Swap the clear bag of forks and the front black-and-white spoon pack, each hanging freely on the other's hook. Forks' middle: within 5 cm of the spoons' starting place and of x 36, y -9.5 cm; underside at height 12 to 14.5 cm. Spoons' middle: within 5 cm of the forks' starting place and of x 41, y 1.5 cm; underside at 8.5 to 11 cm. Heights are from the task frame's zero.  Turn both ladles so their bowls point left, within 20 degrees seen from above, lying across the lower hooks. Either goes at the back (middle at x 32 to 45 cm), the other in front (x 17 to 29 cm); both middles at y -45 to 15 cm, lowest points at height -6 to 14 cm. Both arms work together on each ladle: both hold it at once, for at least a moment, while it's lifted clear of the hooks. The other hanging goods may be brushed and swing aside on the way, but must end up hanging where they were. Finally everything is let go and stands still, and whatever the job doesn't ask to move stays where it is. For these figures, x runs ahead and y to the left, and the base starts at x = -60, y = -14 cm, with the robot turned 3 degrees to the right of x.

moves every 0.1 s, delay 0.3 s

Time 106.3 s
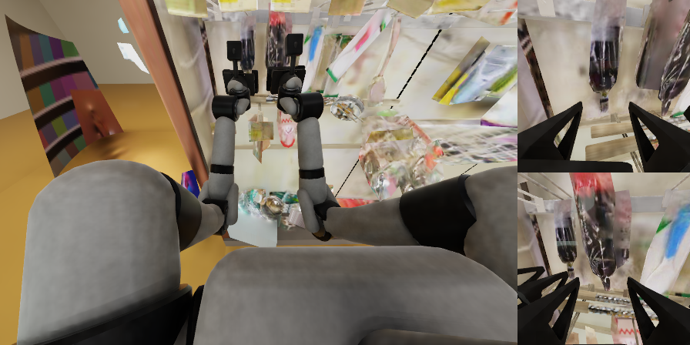C545 R516523406482488598598499518072e541582297 L488528416517489598599499483071e472581299

R498494511 L502494513
R498494510 L501494512500500501500
R499494508 L501494509
R500494507 L500494507
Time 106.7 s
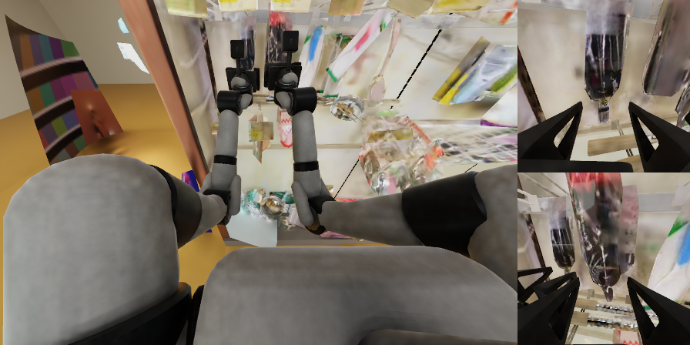C545 R515523411482489598598500518072e538579299 L489528422517490598599499483071e473577302

R500495506 L500494507
R500495506 L501495507
R500495506 L501494507
R500495505 L501494506
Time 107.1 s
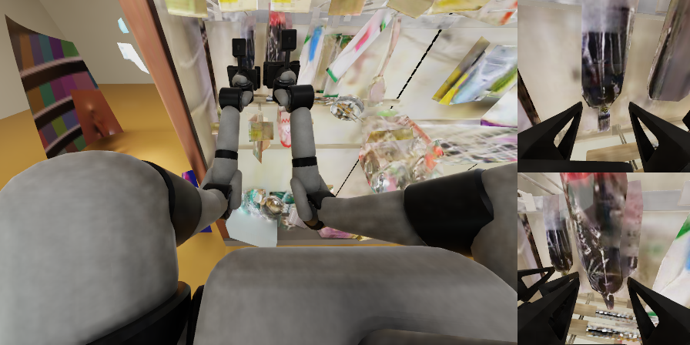C545 R514522414482489598598500518072e537577300 L489527426517490598599500483071e474573304

R500495503500500500495 L499494504500500500495
R501495501500500500495 L499495501500500500495
R501496500500500500492 L499495500500500500492
R501497500500500500492 L500496500500500500492
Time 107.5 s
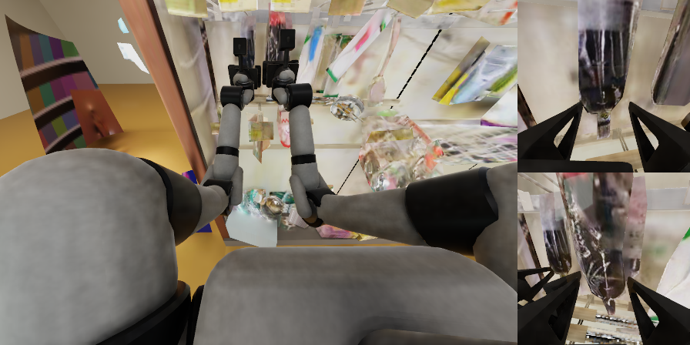C545 R514522416482489598598500518071e537575301 L490527428517490598599500483071e475571306

R501497500500500500492 L500496500501500500492
R502497500500500500492 L499496500501500500492
R501497500500500500492 L499498500500500500492
R501498500500501500492 L499498500500500500492
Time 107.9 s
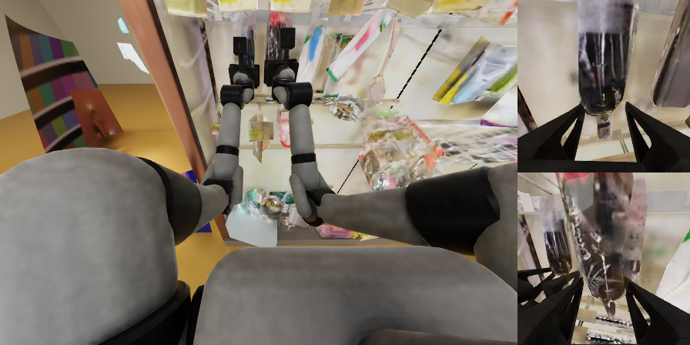C545 R514521416482489598598500519058e537575301 L490526428517490598599500483058e475571306

R500498500500500500492 L500498500500500500492
R500498500500500500492 L500498500500500500492
R501498500500500500492 L500499500500500500492
R501499500500500500492 L500498500500500500492
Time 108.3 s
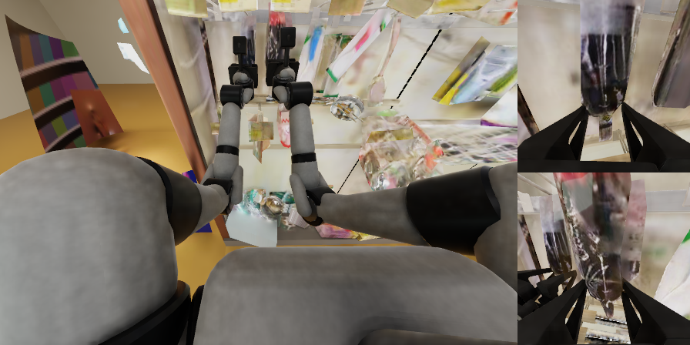C545 R514521416482489598598500518047e537575302 L490526428517490598599500483046e475571306

R500499500500500500492 L500499500500500500495
R500500500500500500506 L500499500500500500495
L500499500500500500506
hold
